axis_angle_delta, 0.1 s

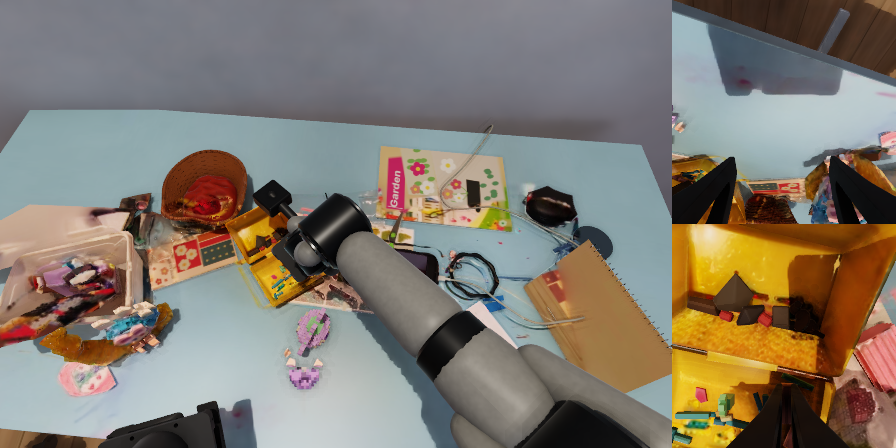R 549 100 21, 28 29 -91, 70 -71 -1, 5. L 287 215 100, 34 8 -94, -25 97 0, 58. Camera 277 49 597, 49 -2 -87, -2 -100 1

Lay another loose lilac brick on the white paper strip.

right position: -0.2 -0.2 0.9; rotation: -0.98 -0.09 0.20 0.6; gripper: 0.1
left position: 0.0 0.0 0.0; gripper: 5.9
